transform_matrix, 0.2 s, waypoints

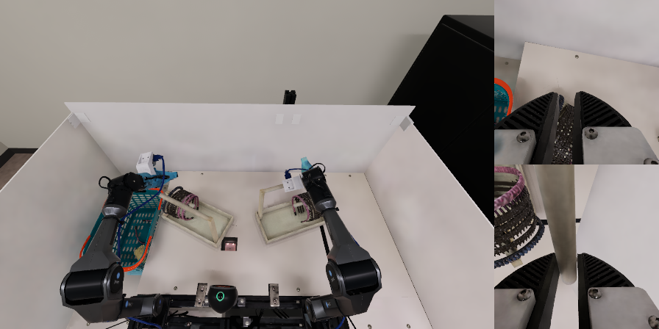R 429 -295 241, 57 -25 -78, 82 28 50, 17. L 429 278 242, 66 -18 -73, 4 -96 27, 15. Camera -61 -38 923, 64 0 -77, 1 -100 1
right matrix: -0.095 0.817 0.569 0.429 0.927 0.281 -0.249 -0.295 -0.363 0.503 -0.784 0.241; gripper: 0.017
left matrix: 0.748 0.037 0.662 0.429 0.206 -0.962 -0.180 0.278 0.630 0.271 -0.727 0.242; gripper: 0.015

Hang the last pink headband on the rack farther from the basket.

right gripper: 0.000
left matrix: 0.755 0.102 0.647 0.431 0.259 -0.954 -0.153 0.313 0.602 0.283 -0.747 0.225
